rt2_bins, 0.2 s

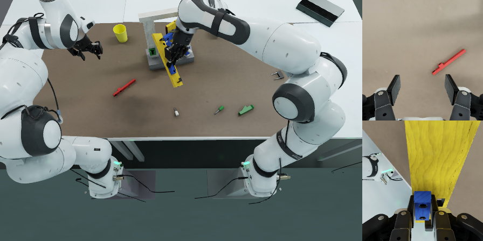R 374 45 281, -33 38 -87, 58 -64 -50, 22. L 451 425 234, 10 1 -99, 8 -100 0, 69. Camera -226 3 1034, 40 0 -92, -1 -100 0

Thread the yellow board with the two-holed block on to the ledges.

0 132 133 123 108 111 117 255 128 128 128 128 128 128 54
